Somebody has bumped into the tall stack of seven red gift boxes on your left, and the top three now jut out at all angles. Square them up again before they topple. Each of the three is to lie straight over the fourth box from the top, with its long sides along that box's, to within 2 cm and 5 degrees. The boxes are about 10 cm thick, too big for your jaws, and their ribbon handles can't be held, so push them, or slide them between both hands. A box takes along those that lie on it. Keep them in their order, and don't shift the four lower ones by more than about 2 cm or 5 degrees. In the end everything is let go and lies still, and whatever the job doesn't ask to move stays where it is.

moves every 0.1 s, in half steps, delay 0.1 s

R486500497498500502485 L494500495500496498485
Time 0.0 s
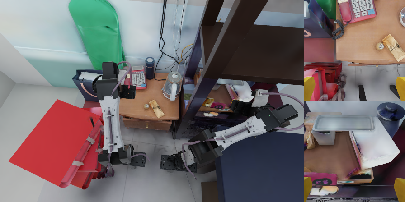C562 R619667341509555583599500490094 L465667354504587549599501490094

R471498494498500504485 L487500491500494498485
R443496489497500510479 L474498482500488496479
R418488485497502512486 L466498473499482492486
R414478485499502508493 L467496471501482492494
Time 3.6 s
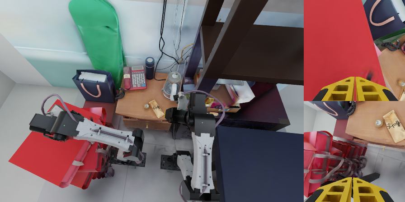C562 R518670325442571541581557516000 L416666312473582551556471577000

R425506516477484514500 L465496461518478494500
R421506517477484514500 L467494461518478494500
R417500519479486514500 L467492461518480496500
R433492514485490513500 L476490474516486499500
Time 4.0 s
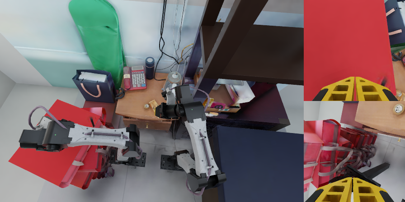C562 R504675329434573520576564516000 L409668303468580551539463584000

R431482512487490515500 L476486474514486503500
R423478517489488517500 L473482470516486503500
R421480519489488517500 L471484466514484503500
R419486517487488515500 L467484463516484503500
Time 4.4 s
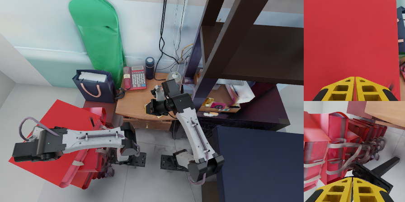C562 R494677331431572510572568515000 L405668298465578551531458585000

R415482517487488517500 L466482459516482503500
R421480515489488517500 L469480461516482505500
R421482515487490517500 L468482457518482504500
R415482515489488517500 L466480451518478504500
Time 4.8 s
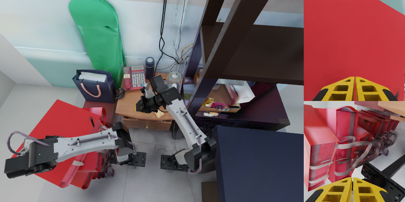C562 R481680334427569498568572513000 L400669290461576552519452586000

R421482513489490517500 L466482453518480504500
R421484513489490515500 L466484451520480502500
R417484513489490517500 L463484445520478502500
R421480513491490517500 L466484449520478502500
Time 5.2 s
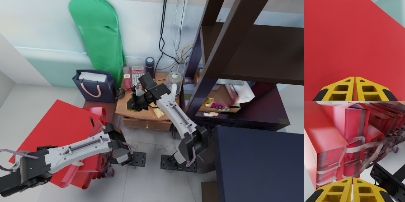C562 R467682337424564488563577511000 L394670279455573552506445583000

R421486511489490515500 L468486449522478502500
R417484513489490517500 L467486445524476502500
R423484513491490517500 L470488448522480502500
R423486511489490517500 L470494448522480502500
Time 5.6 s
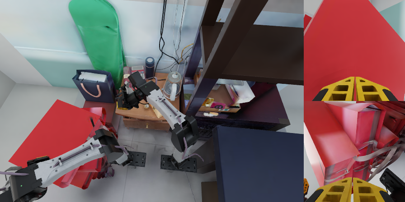C562 R456685338422560481560580509000 L390671270452570552495438578000

R417486511489490517500 L469496444524478502500
R424484508491490517500 L474494450522480502500
R422488507489490517500 L472500452524480500500
R418488509490490519500 L472506454526480498500
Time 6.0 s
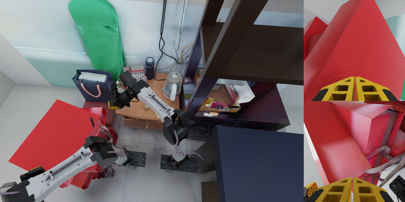C562 R445687340421555474555583507000 L387674262449567554484431570000

R426484508491492517500 L477506460524484500500
R426490504491492517500 L479516466526484496500
R420488507492490519500 L482522471526486494500
R430486506491490517500 L484518477524488496500
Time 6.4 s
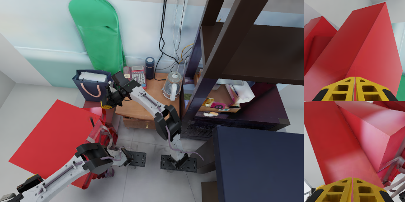C562 R431690343418547468549587505000 L384679255448563558472424559000

R436492501491490515500 L487524485524490494500
R440488503493492515500 L491524493524492494500
R442484503495492514500 L494528497523492492500
R450484500495494514500 L496526496523492492500
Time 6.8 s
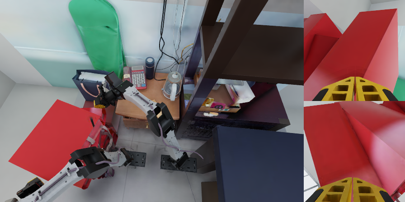C562 R423693344417543464545589502000 L383684254450561561467421552000

R458484500497494512500 L496522496519492492500
R466484499497494510500 L496518498518494494500
R470482499499494510500 L498514498516494497500
R472484498499494510500 L498514498516494497500
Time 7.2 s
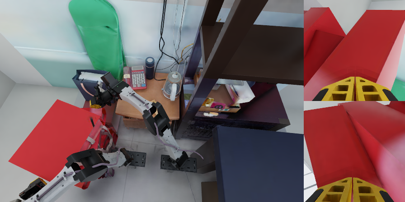C562 R417694344417539461542591501000 L383688254452560564461420546000

R472482500499496512500 L498512498516494497500
R472482500501496512500 L498512498516494497500
R474484498499494510500 L498514498516494497500
R480484498499494508500 L498510498512496499500
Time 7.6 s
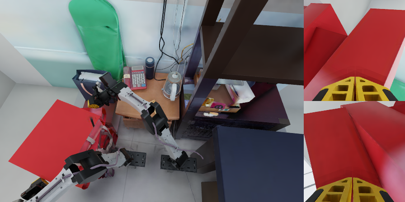C562 R414694345416537461540592501000 L383690254453559566459420543000

R484484497501496508500 L498504496510496501500
R488480497503496506500 L496500496508496501500
R490480497503496506500 L496500496508496503500
R490480497503496506500 L496500496508496503500
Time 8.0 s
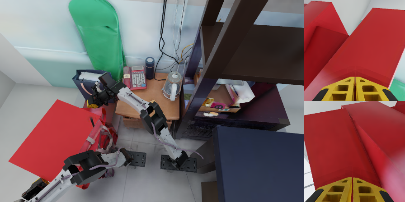C562 R413694345416536460540592500000 L383691255454559566458419542000

R492484495503496506500 L498500496508496501500
R494488495503498506500 L498500496506496501500
R496492496
R498494498
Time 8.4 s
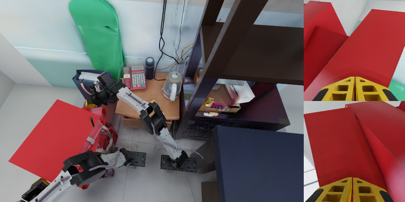C562 R412693344416535459537593501000 L383691254452556567458418539000

hold
hold
hold
hold
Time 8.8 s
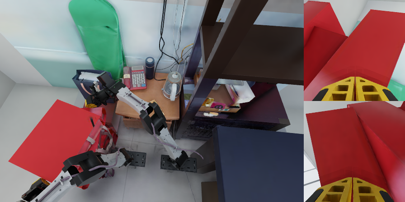C562 R412692345415534459537593502000 L383691254452556568458418538000

hold
hold
R501502494 L500500502
R499502490 L502500504
